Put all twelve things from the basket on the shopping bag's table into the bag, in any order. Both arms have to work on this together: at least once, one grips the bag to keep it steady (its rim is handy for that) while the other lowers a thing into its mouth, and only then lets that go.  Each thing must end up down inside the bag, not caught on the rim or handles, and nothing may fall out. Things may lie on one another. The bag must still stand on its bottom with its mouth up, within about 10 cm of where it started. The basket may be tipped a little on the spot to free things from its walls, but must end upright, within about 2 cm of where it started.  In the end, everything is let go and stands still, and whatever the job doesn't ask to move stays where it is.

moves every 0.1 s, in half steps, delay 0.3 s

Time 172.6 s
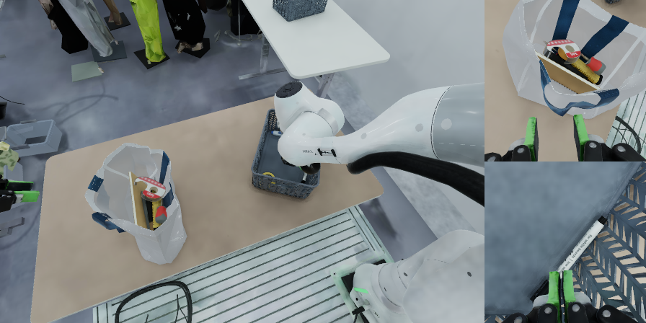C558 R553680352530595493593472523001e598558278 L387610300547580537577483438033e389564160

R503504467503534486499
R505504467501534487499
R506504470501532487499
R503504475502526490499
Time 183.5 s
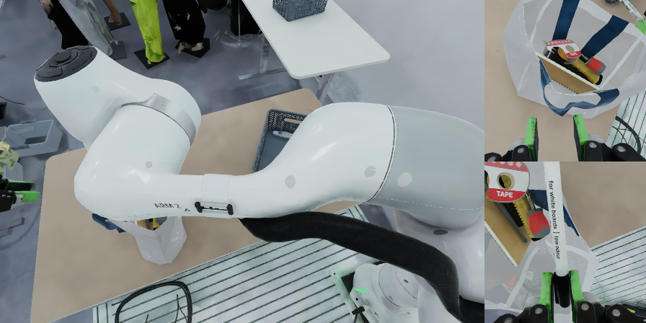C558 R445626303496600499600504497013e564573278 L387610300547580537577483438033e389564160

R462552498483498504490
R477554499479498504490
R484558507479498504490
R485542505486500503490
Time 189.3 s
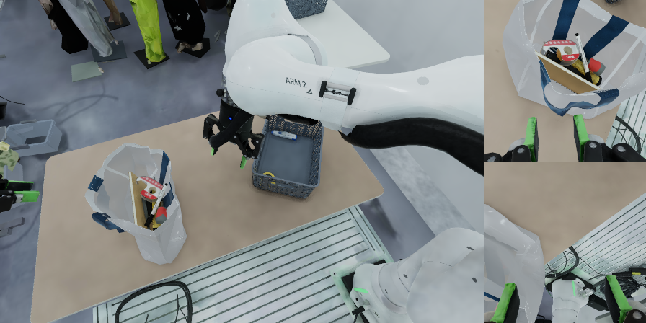C558 R493625330480595475590507456072e598557271 L387610300547580537577483438033e389564160

R553536530491512505500
R550540525491512505500
R549544522492512503500
R529526514497506503500
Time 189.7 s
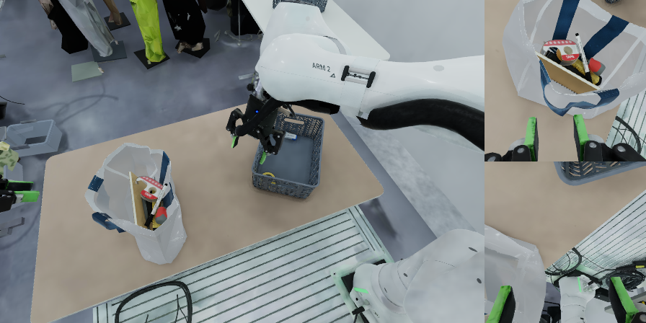C558 R504632336475592470585506447078e602556270 L387610300547580537577483438033e389564160

R524528510497506503500
R530540512495510502500
R545560522492512503500
R526536515496506505500
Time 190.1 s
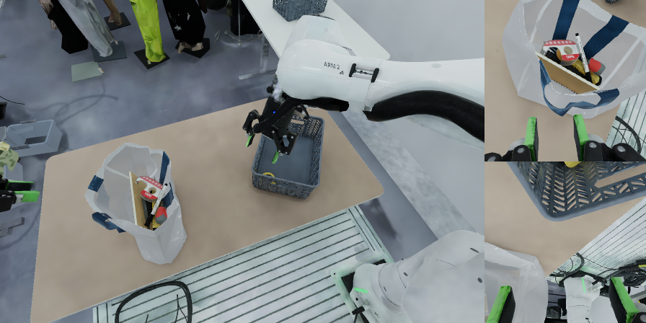C558 R511638339472590468581505442079e604556270 L387610300547580537577483438033e389564160

R518532509497506503500
R525542512495510502500
R538558518492512503500
R523540513497506503500
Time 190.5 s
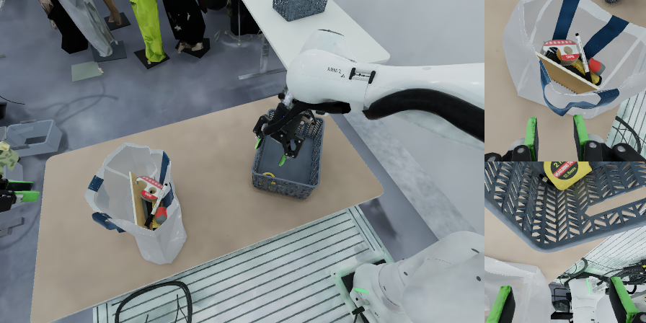C558 R517647343468588466577504437079e604556272 L387610300547580537577483438033e389564160

R514526508497504501500
R514524508497506501500
R520530510497506503500
R514524508
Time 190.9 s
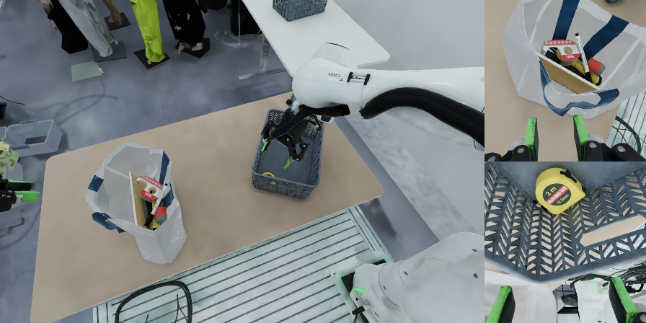C558 R523655346465587464574502433079e604556274 L387610300547580537577483438033e389564160

R509516504499504502500
R509514506
R509514504497504501500
R507514503
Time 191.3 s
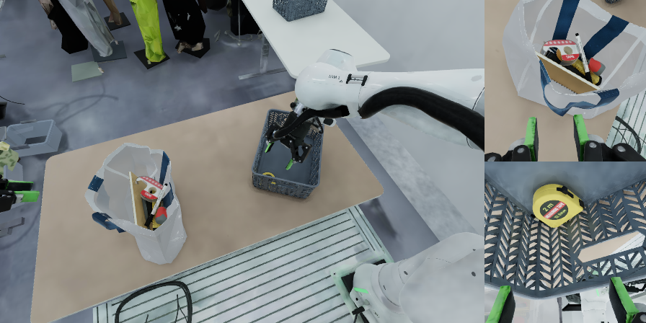C558 R526660347463586464572501430079e604557275 L387610300547580537577483438033e389564160

R507514503
R507512503499502502500
R505508504
R504504501
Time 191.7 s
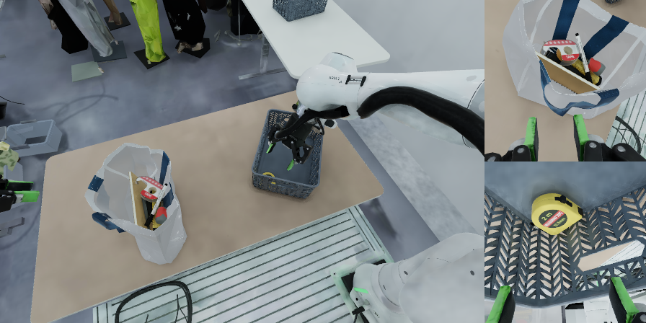C558 R528663348463585463571500429079e603557276 L387610300547580537577483438033e389564160

hold
hold
hold
R494530493
